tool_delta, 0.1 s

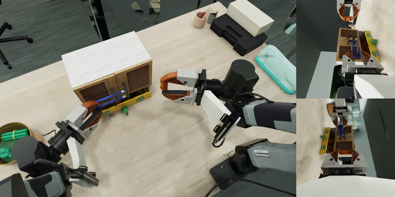R 56 475 291, -99 5 12, -4 -99 9, 54. L -165 515 234, 55 5 83, 3 100 -9, 36. Camera 659, 0 89 46, 100 0 0

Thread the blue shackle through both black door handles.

R500500500500500500485 L503499509500498500485
